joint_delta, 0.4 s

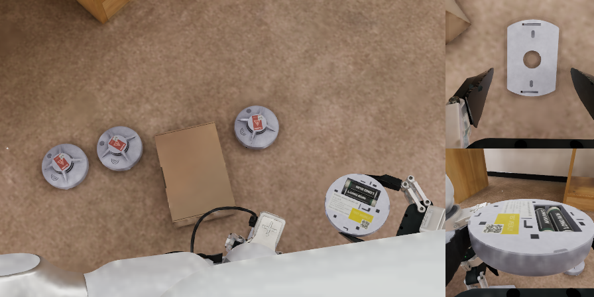R joints -106 53 42 104 30 26 -53, 251 -186 324, 57 81 -17, 82 -58 0, 97. L joints 27 -71 70 -90 -89 22 -59, 242 -59 44, 22 -14 -97, -54 -84 0, 78. Camera 102 37 1192, 30 -5 -95, -16 -99 0

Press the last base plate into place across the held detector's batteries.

R500501501500499499499460 L505479506554513491536501
